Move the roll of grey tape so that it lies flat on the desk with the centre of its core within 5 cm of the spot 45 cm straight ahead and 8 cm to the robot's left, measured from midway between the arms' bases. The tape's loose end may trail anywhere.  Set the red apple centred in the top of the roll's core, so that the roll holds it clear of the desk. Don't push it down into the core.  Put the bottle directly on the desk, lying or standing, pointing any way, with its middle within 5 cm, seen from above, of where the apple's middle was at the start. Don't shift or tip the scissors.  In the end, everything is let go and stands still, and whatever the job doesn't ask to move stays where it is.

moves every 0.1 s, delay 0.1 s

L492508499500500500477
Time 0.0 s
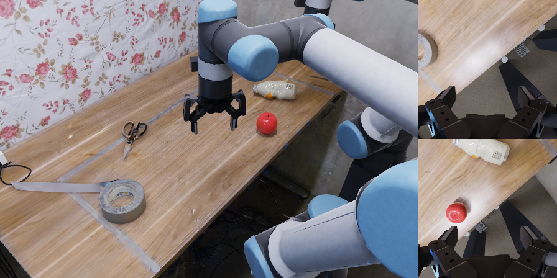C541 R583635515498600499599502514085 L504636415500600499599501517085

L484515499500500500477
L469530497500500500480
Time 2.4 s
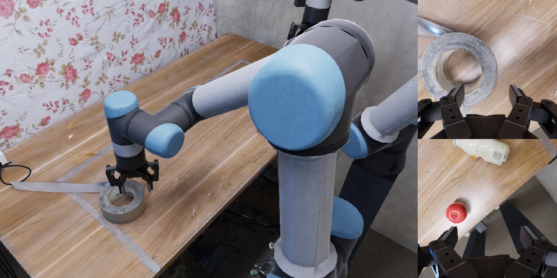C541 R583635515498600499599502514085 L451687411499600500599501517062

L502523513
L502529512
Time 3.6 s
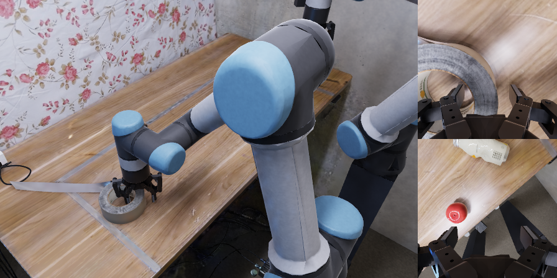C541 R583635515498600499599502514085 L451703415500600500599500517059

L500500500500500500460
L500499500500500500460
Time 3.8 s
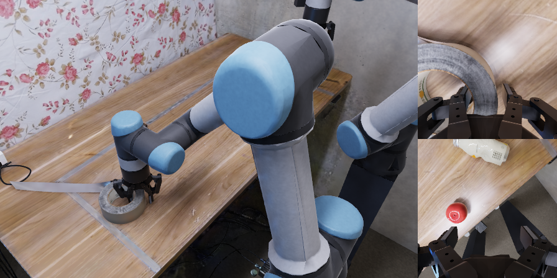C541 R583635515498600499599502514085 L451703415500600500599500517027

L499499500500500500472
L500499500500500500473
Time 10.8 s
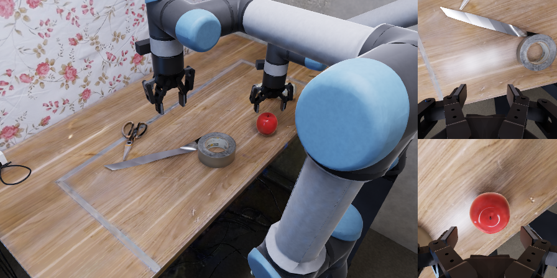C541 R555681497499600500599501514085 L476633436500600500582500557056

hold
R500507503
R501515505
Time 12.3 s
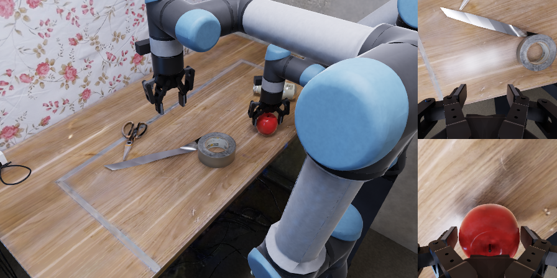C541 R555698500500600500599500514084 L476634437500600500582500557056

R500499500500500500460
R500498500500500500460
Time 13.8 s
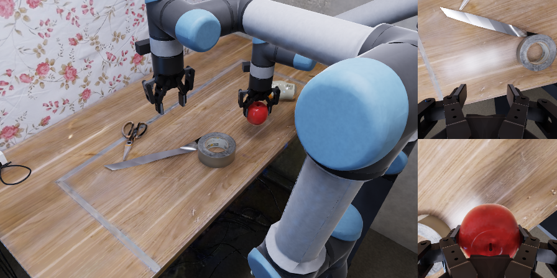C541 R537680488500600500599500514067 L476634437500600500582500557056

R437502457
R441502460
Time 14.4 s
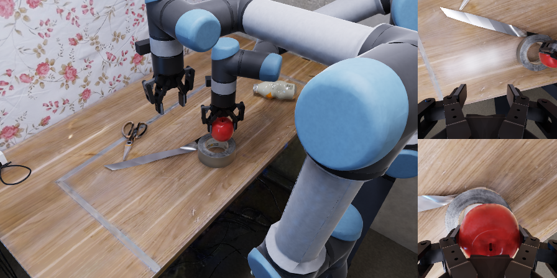C541 R510681470500600500599500514067 L476634437500600500582500557056

R493501496
hold
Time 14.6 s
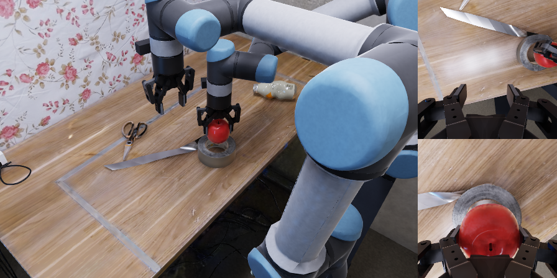C541 R509681469500600500599500514067 L476634437500600500582500557056

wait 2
R498510499
R497521497
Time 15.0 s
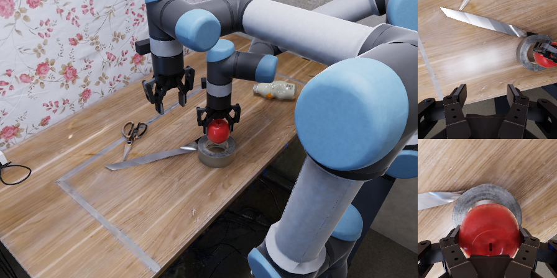C541 R509682469500600500599500514067 L476634437500600500582500557056

R497527498
R499524498
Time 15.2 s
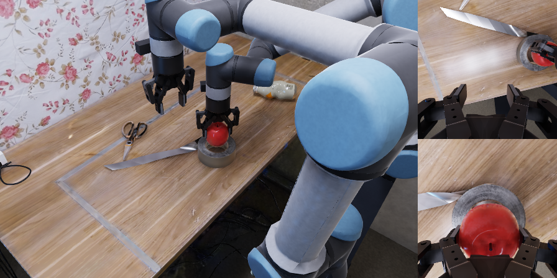C541 R508687468500600500599500514067 L476634437500600500582500557056

R501516500
R501511499
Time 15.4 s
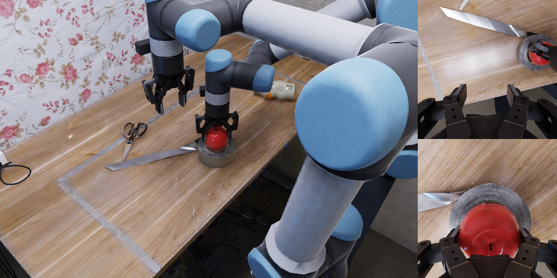C541 R508690468500600500599500514067 L476634437500600500582500557056

R501507500
R501507500
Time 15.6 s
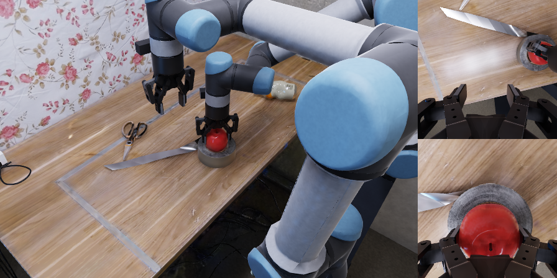C541 R507691468500600500599500514067 L476634437500600500582500557056

R502505500
R502503500
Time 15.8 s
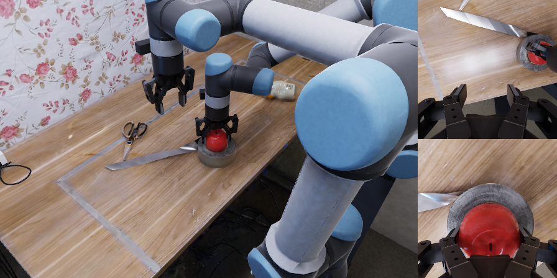C541 R507692468500600500599500514067 L476634437500600500582500557056

R501502500
R501502500
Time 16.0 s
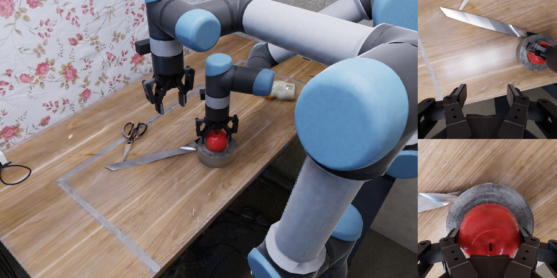C541 R508692468500600500599500514067 L476634437500600500582500557056

hold
hold
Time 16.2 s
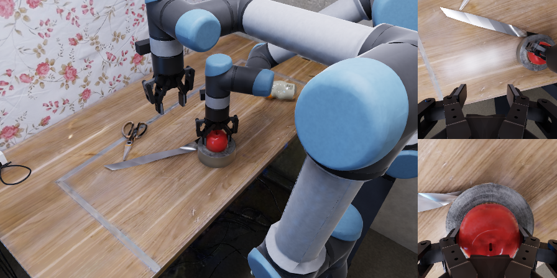C541 R508692468500600500599500514067 L476634437500600500582500557056

hold
hold
R501500500500500500517
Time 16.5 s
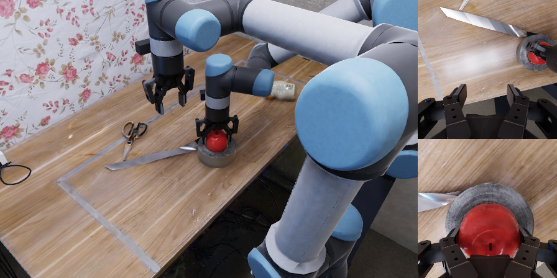C541 R508692468500600500599500514067 L476634437500600500582500557056

R500500500500500500517
R500500500500500500517
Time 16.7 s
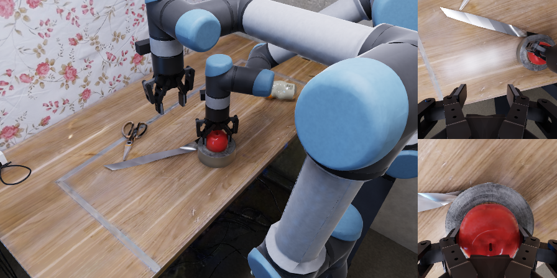C541 R508692468500600500599500514072 L476634437500600500582500557056

R500499500500500500513
hold
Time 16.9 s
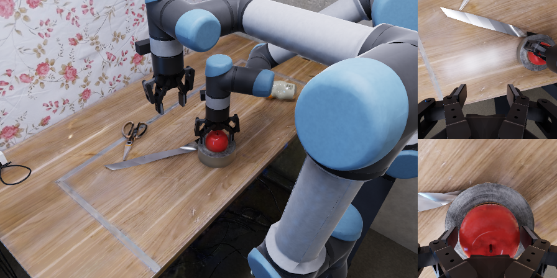C541 R508693468500600500599500514084 L476634437500600500582500557056

hold
R499489500
R499478500
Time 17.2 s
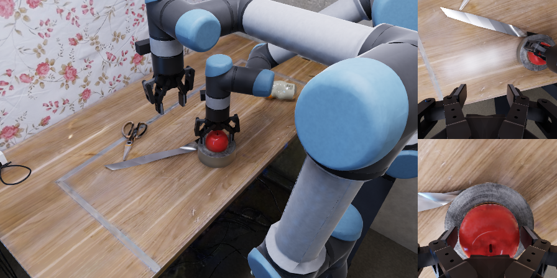C541 R508692468500600500599500514085 L476634437500600500582500557056

R501460503
R503450506
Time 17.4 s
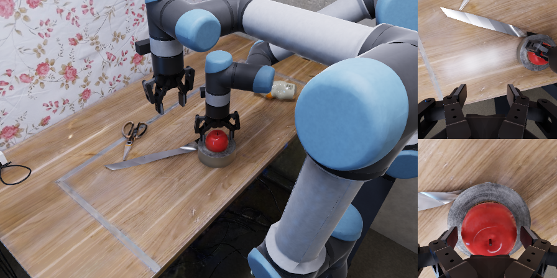C541 R508687468501600500599499514085 L476634437500600500582500557056

R510452518500496501500
R516461527500492501500
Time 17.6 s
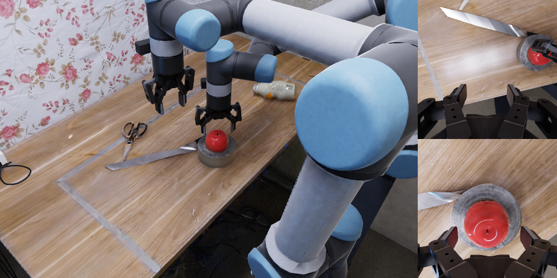C541 R509677470501600500599499515085 L476634437500600500582500557056

R527478543500486501500
R533489551500484500500
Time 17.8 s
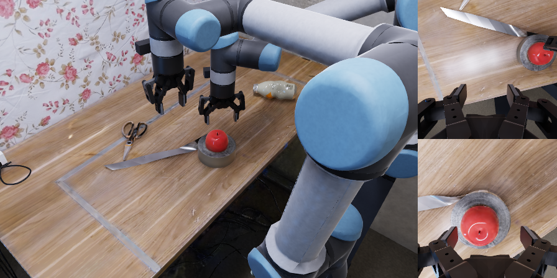C541 R514672477500600500597500522085 L476634437500600500582500557056

R539500559500481500500
R539503560500480500500
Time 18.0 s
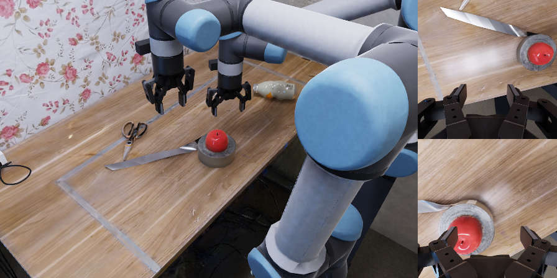C541 R521672487501600500594500533085 L476634437500600500582500557056

R540505561500478501500
R540505561500477501500
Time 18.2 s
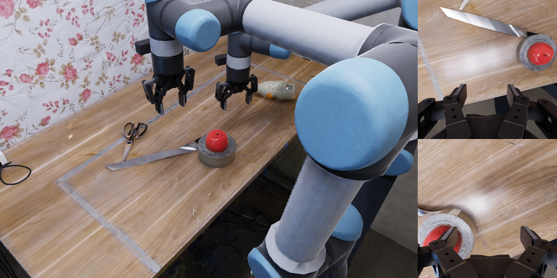C541 R528673498501600499589500546085 L476634437500600500582500557056

R540505561500476501500
R540505561501475500500
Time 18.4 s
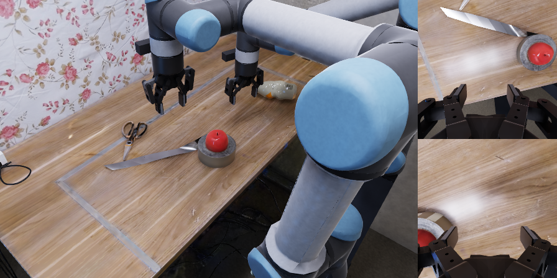C541 R535674509500600499581500558085 L476634437500600500582500557056

R540505561501475500500
R540505560500475500500
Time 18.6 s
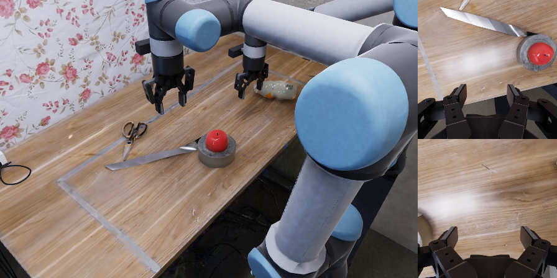C541 R543675520500600500571500571085 L476634437500600500582500557056

R540505561500475500500
R540506561500476500500
